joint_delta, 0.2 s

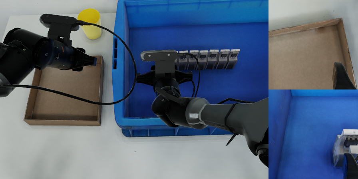R joints 56 113 -58 87 -42 -53, 370 -32 89, 84 1 -54, 2 -100 2, 15. L joints -19 84 -61 4 44 -12, 342 194 166, 46 -8 -88, -17 -98 -1, 27. Camera -19 -1 715, 45 7 -89, 3 -100 -6

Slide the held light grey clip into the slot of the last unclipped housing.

R492507494492505508497 L506495507499496504501
